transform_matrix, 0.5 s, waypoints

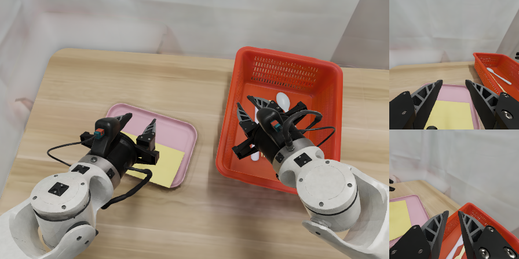R 412 -61 206, 83 39 -40, 51 -82 26, 22. L 390 149 177, 82 -32 -48, -31 -94 11, 49. Camera 95 39 802, 41 0 -91, 0 -100 0
right matrix: 0.226 0.512 0.829 0.412 0.419 -0.819 0.392 -0.061 0.880 0.258 -0.399 0.206; gripper: 0.022
left matrix: 0.486 -0.313 0.816 0.390 -0.064 -0.944 -0.325 0.149 0.872 0.106 -0.478 0.177; gripper: 0.049

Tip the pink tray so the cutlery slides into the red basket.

done
